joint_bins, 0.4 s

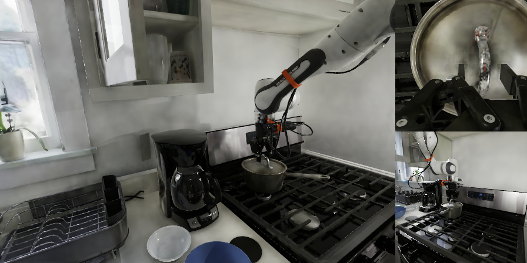R joints 2 18 -1 -112 0 130 9, 610 12 166, -1 0 -100, 13 99 0, 49. Camera 49 671 494, 84 -49 -22, -51 -86 -5

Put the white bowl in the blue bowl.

128 125 128 130 128 122 128 146
